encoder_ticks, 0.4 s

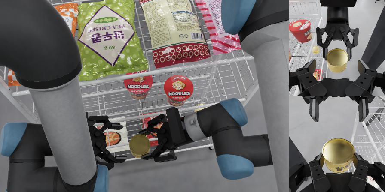R joints -185 -14 127 -196 -34 -98, 372 59 -221, 0 83 -56, 100 0 0, 58. L joints -188 -17 129 -213 -146 76, 374 123 -166, -1 -84 -54, -100 1 0, 85. Camera 129 101 594, 44 -8 -89, -17 -99 0
-53,1885,3491,-181,1660,933,58,-91,1850,3515,-380,384,2909,85

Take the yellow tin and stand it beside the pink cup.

-53,1885,3491,-181,1660,933,18,-170,1933,3459,-515,406,2778,85
